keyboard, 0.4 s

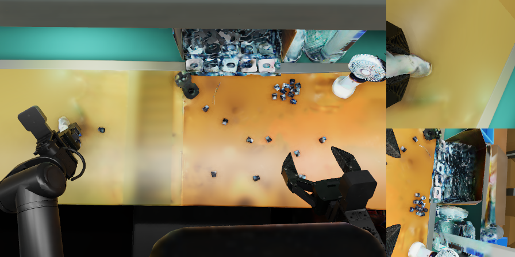R 264 756 102, -11 58 81, 99 0 14, 95. L -382 970 174, -28 86 43, 85 1 53, 31. Camera 988, 0 98 19, 100 0 0

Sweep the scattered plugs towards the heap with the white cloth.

L> d70 w23 e9 x31
